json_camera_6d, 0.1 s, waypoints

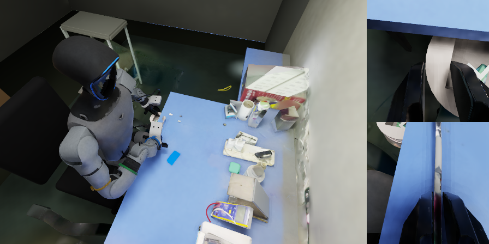R -116 70 870, 9 -21 97, 99 13 -6, 8. L -139 -49 1017, 57 54 62, -15 81 -57, 20. Camera 782, 1 -57 -82
{"right": {"position": [-0.116, 0.070, 0.870], "rotation": [0.119, -0.968, -0.220, 0.989, 0.135, -0.060], "gripper": 0.008}, "left": {"position": [-0.139, -0.049, 1.017], "rotation": [0.805, -0.232, -0.546, -0.152, 0.809, -0.567], "gripper": 0.020}}

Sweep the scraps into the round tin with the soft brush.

{"right": {"position": [-0.081, 0.060, 0.860], "rotation": [0.079, -0.967, -0.240, 0.992, 0.099, -0.072], "gripper": 0.000}, "left": {"position": [-0.139, -0.046, 1.015], "rotation": [0.807, -0.227, -0.545, -0.156, 0.808, -0.568], "gripper": 0.000}}
